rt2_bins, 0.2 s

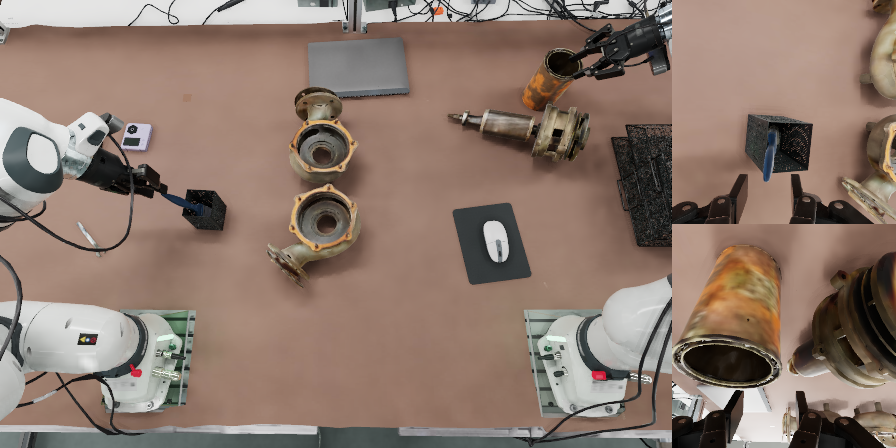R 671 -561 186, 2 71 -70, -100 1 -1, 48. L 329 464 201, 2 -41 -91, 3 -91 41, 40. Camera -40 36 1035, 32 2 -95, 0 -100 -2

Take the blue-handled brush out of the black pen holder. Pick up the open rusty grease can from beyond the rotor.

0 127 132 115 129 128 128 130 128 120 109 128 128 127 161
